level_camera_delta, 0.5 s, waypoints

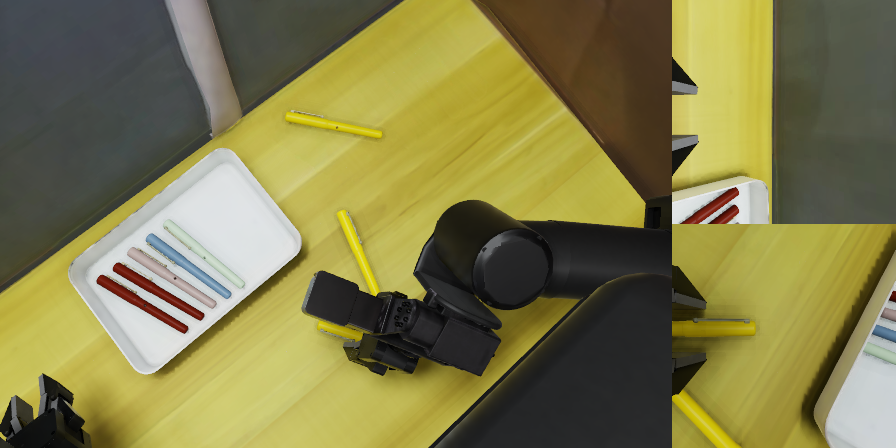R 32 819 42, -35 94 4, 31 7 95, 33. L -339 743 -35, -44 71 55, 78 -1 63, 31. Camera 857, 0 98 22, 100 0 0

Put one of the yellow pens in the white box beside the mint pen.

R497521498500498499467 L500500500500500500499
